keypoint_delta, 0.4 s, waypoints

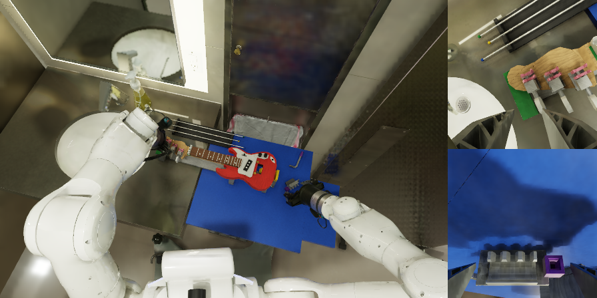R 289 1057 357, -32 76 57, -87 0 -49, 72. L -216 913 479, 2 93 37, 73 24 -64, 28. Camera 1083, 1 90 44, 100 -1 0

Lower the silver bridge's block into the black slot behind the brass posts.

R508513486490478523482476517 L500500500503502497497500503
